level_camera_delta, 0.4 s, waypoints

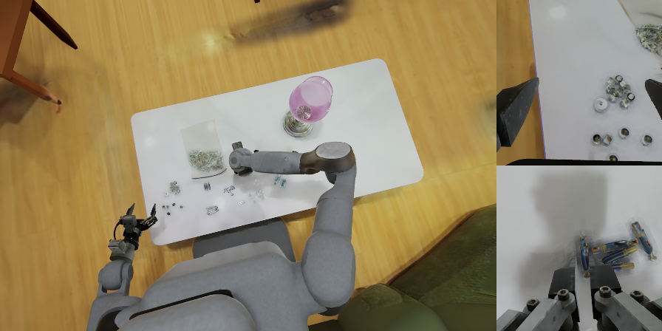R -27 1215 166, 0 100 0, 95 0 30, 13. L -443 1050 -3, 2 59 81, 100 -2 0, 88. Camera 1232, 0 99 15, 100 0 0

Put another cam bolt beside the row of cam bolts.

R500506500500500500499
